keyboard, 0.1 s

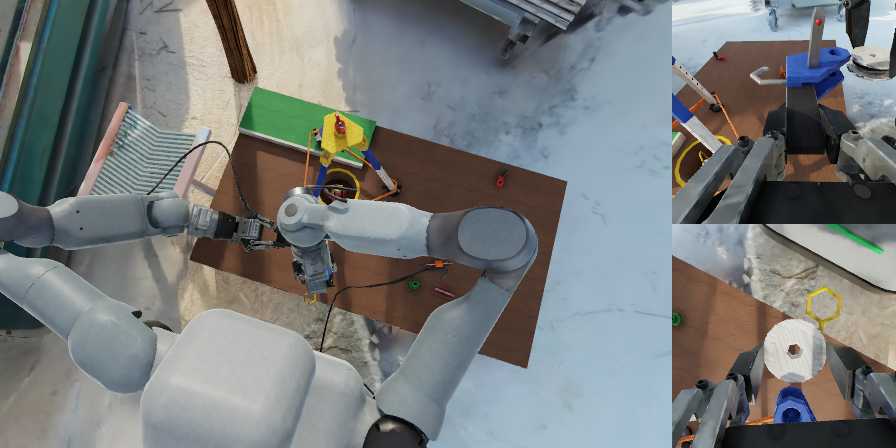R -42 1159 144, 5 97 -26, -97 -1 -23, 51. L -104 1158 241, 92 38 -12, -15 7 -99, 24. Camera 1541, 0 97 24, 100 0 0

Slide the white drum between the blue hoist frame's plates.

R> x41 L> x24
